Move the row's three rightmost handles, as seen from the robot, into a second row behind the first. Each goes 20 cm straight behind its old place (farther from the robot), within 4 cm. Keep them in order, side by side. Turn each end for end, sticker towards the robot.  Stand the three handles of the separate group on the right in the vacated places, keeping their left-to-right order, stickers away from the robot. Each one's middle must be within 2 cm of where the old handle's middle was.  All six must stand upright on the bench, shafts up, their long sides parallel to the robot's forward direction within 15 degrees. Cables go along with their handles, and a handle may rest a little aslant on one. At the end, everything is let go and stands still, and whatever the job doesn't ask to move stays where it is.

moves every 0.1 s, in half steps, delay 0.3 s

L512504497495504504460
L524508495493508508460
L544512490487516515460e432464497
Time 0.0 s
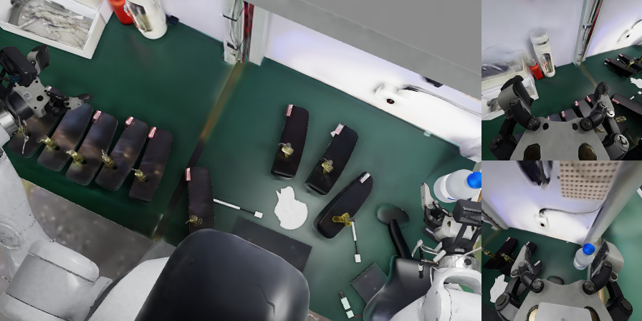C581 R613742278518526595598497482121e555769172 L422735336569528566570497428120e400760231

L556516487481522520468e408448502
L559524479478526528481
L559524476480524527492
L559522476483524526500e428434530
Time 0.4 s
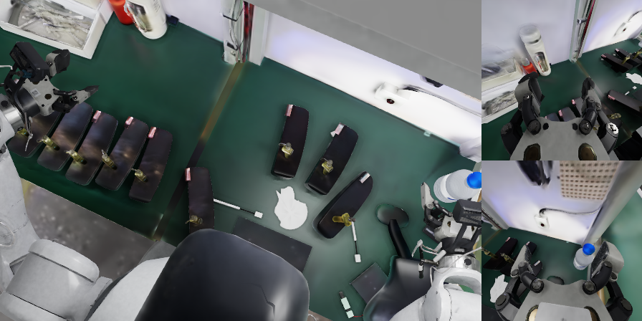C581 R613742278518526595598497482121e555769172 L430737334572540556563496422066e392755233

L559520474483524526500e424418536
L555526467483524530500
L554524465485524529500
L553520466485524529500e452404558
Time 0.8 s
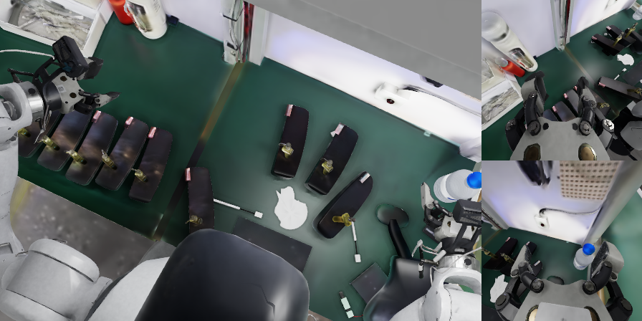C581 R613742278518526595598497482121e555769172 L442741330571560537550495413058e377742239

L552520464488524530500e453384564
L546526458489526532500
L546526453488526530500
L544522453490524531500
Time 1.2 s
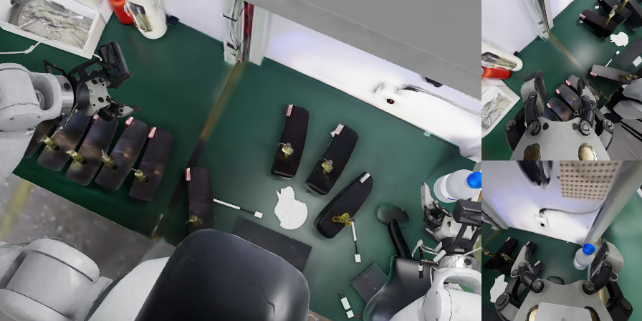C581 R613742278518526595598497482121e555769172 L452745324563575521537495407058e369726249

L539522451493522532500e525264570
L531524450494522534500
L525530446496522537500e589316562
L527532441495522536500e591396556
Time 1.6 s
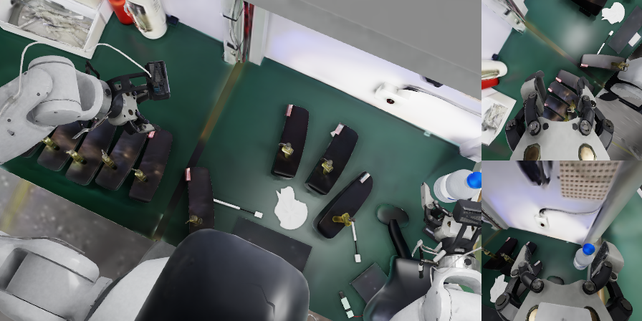C581 R613742278518526595598497482121e555769172 L462750314549587505522493403058e367699263

L532526438494522529500
L529522440498522528500
L528522438499522527500
L524522435499520525500
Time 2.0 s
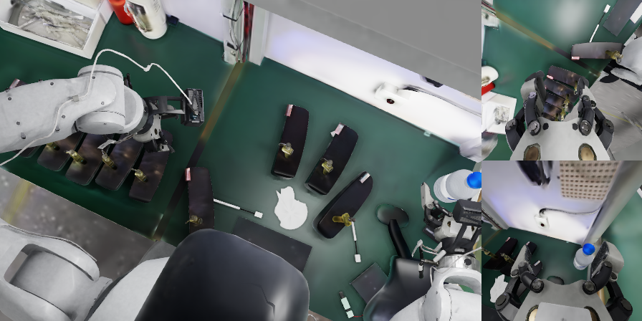C581 R613742278518526595598497482121e555769172 L469755301525597495507493400058e385662276

L522520434499518525500
L520518435500518524500
L518518436502518523500
L516518435502518523500
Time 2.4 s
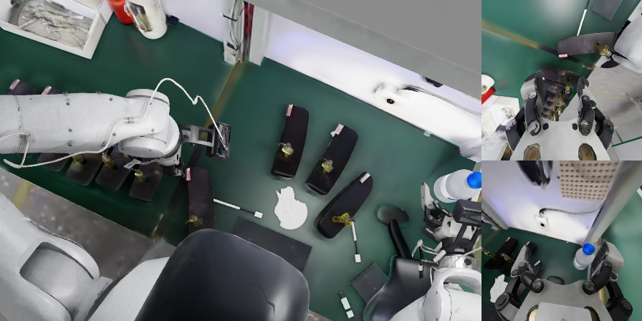C581 R613742278518526595598497482121e555769172 L474759290508599493497493400058e401653282

L514518436502518523500
L510512460502512513500
L509510467501510511500
L508510465502508513500
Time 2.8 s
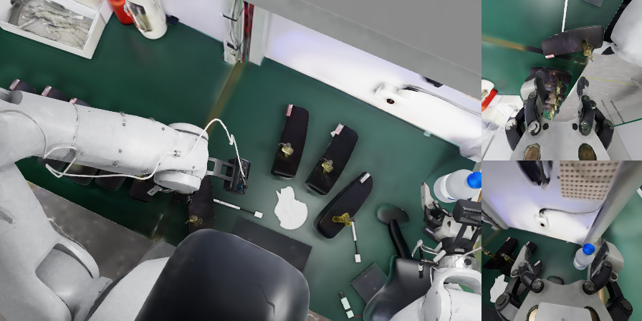C581 R613742278518526595598497482121e555769172 L478763275489599495485493401058e422648285

L510508466503508512500
L508506474502506508500
L508506479501506506500e529508504
L506504484501504506500
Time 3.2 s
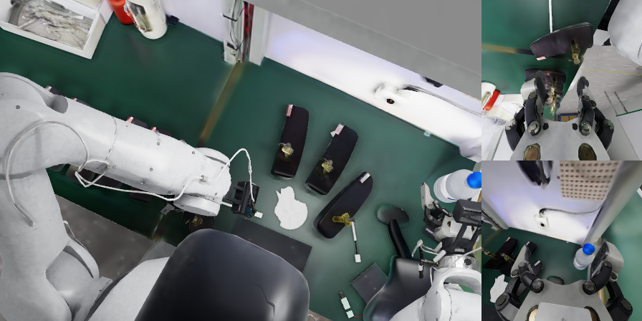C581 R613742278518526595598497482121e555769172 L479765268480598497480493402058e434647285

L506504484500504504500
L506504488502504504500
L505504487502502504500
L505504487502502504500
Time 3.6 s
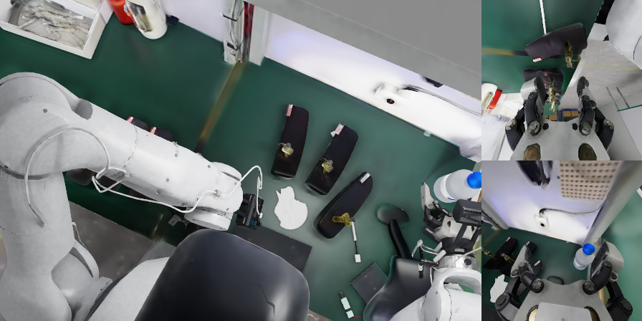C581 R613742278518526595598497482121e555769172 L480766265476597498476492403058e440648285

L504504489500504504500
L502502495
hold
hold
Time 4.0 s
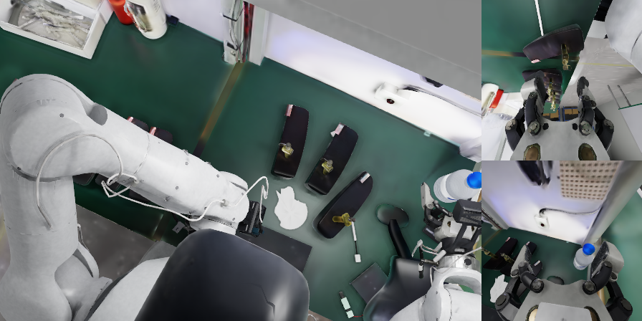C581 R613742278518526595598497482121e555769172 L481767262474596500475493404058e444648285

hold
L498516496
L496534495
L490552494
L488558493
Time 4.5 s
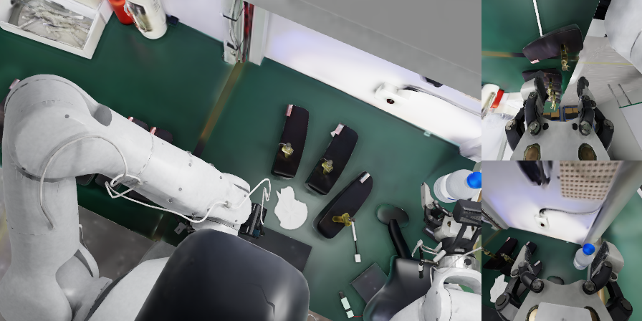C581 R613742278518526595598497482121e555769172 L481768262473596499474492404058e446650285

L490536494
L494530496
L497534499
L492534497
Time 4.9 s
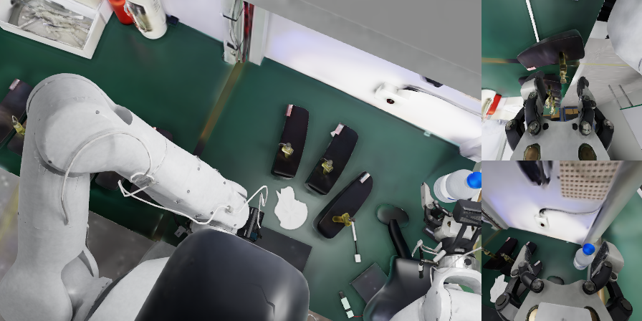C581 R613742278518526595598497482121e555769172 L479777260473596499474492404058e451655287

L495526498
L495520498
L497518499
L497516499502502499500
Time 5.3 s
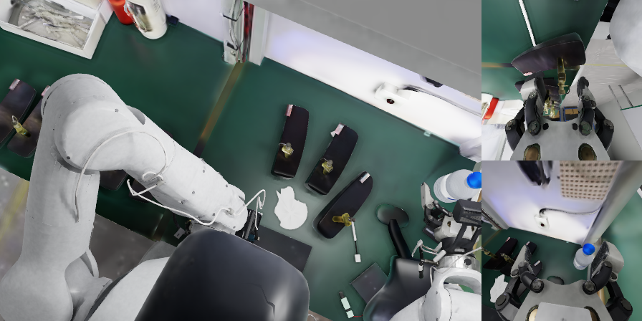C581 R613742278518526595598497482121e555769172 L479783260473596499474492404058e454658288

L498514501
L496514500
L495514498
L497512499
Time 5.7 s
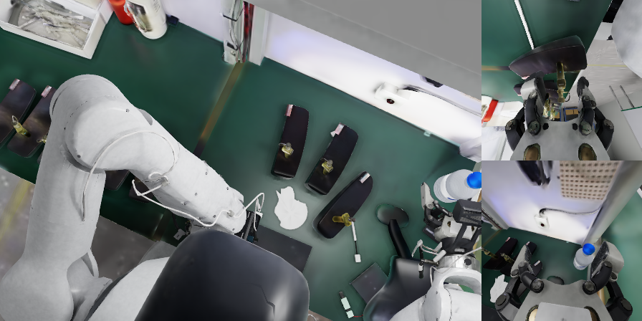C581 R613742278518526595598497482121e555769172 L478786259474596500473493404058e456660289

L498508501500500500460
L501504502500498500460
L501502502500498500460
L501500502502500499473
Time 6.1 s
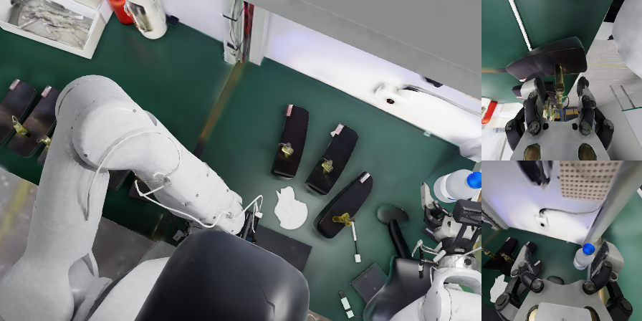C581 R613742278518526595598497482121e555769172 L477788259473596500473492404046e457662289

L498500501500500500485
L498500501500500500485
L500500500500500500485
hold
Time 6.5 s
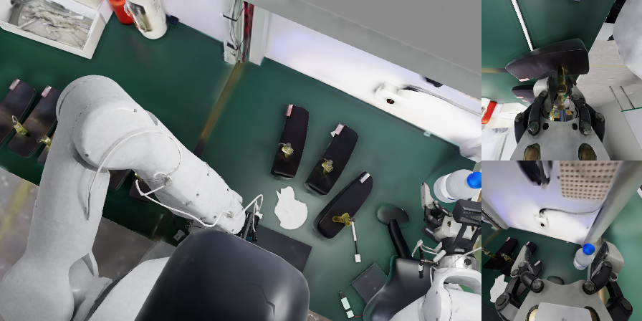C581 R613742278518526595598497482121e555769172 L478789259473596500474493404015e457662290

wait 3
L501488506501494502490
L503476512501486502490
L512458525502474499490
L518444533501464497490
L523446538501462497490
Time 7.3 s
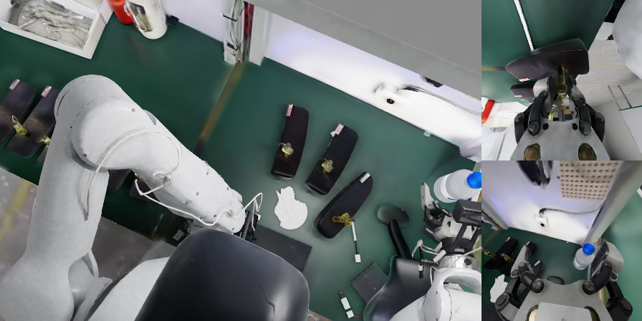C581 R613742278518526595598497482121e555769172 L477787260472596499479492403015e454660290

L523454538501462497490
L520466537503462496490
L520476537504462498490
L517486536502462499490
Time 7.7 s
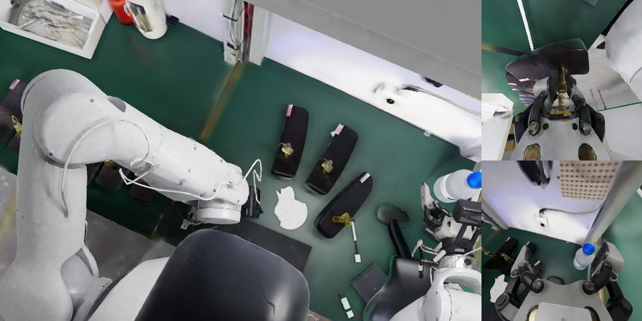C581 R613742278518526595598497482121e555769172 L480776266473596491505492400015e445656290

L518492538502460499490e474516515
L515498537500460500490e475520517
L518500533499462498490
L516500534499460498490
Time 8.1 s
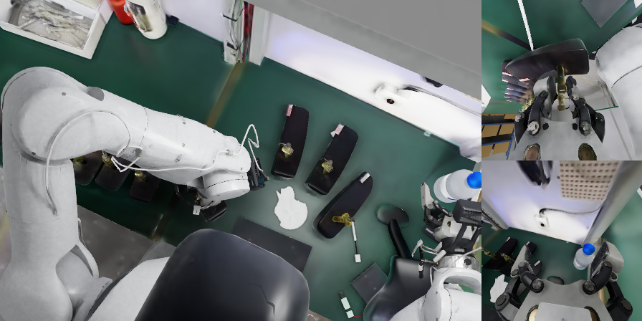C581 R613742278518526595598497482121e555769172 L483773274477596486533494406015e440656291

L515498535500460500490
L515498537502462499490
L517500536502462499490
L517500536500460500490
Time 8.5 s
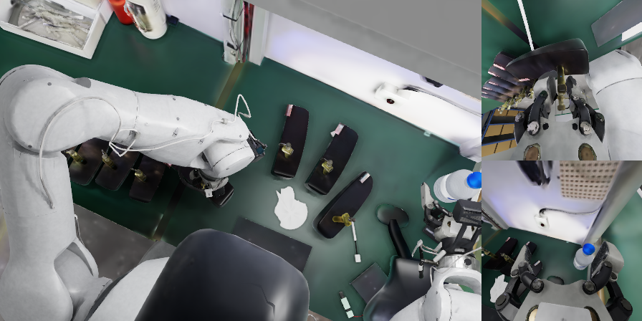C581 R613742278518526595598497482121e555769172 L486773280482596479556493417015e436659294

L515500537500460500490
L515500537501460497490
L515498537501462497490
L517498536500462500490
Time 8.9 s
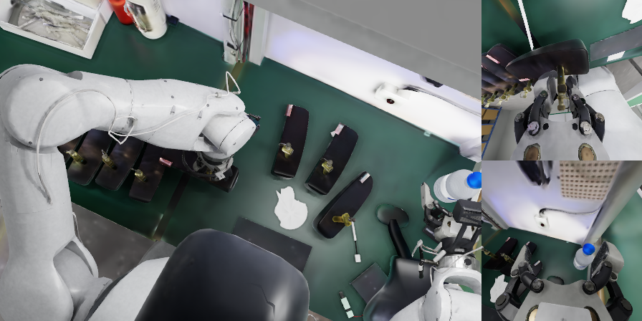C581 R613742278518526595598497482121e555769172 L489773287488596475577493436015e433662295

L519498535502460499490
L517498536502462499490
L516498534499462498490
L517498536499460498490
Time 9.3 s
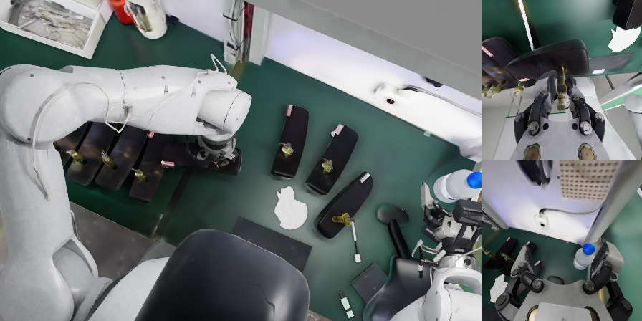C581 R613742278518526595598497482121e555769172 L492773296497596474593493465015e430666297

L515498537502460499490e504494498
L517498536502462499490e511486495
L514496540503464501490
L514496540502462499490
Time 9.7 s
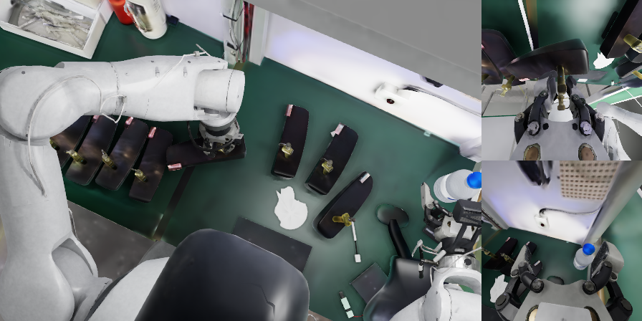C581 R613742278518526595598497482121e555769172 L495773302505596473600493494015e428668298

L515498537500462500490
L515498535500462500490e519484493
L517498536502462499490e528474489
L512498543504464500490
